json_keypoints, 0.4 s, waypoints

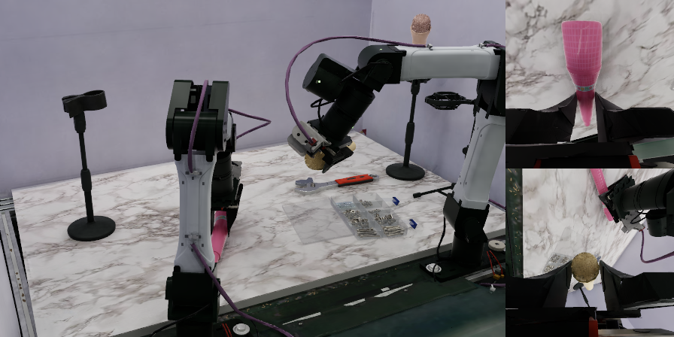R 179 -31 215, 37 36 -86, 77 39 50, 50. L 309 130 30, 23 -15 -96, -54 -84 0, 33. Camera -772 567 671, 83 -40 -39, -43 -90 0
{"right": {"points": [134.2, -73.8, 318.1, 151.8, -44.8, 197.7, 206.1, -17.1, 233.0]}, "left": {"points": [281.3, 147.4, 145.6, 294.8, 107.5, 30.2, 323.9, 152.4, 30.4]}}

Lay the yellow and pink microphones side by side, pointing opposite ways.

{"right": {"points": [134.2, -73.0, 322.9, 167.6, -35.2, 213.1, 189.4, -23.9, 227.3]}, "left": {"points": [276.2, 144.2, 136.4, 295.9, 119.7, 20.1, 307.0, 136.3, 20.2]}}
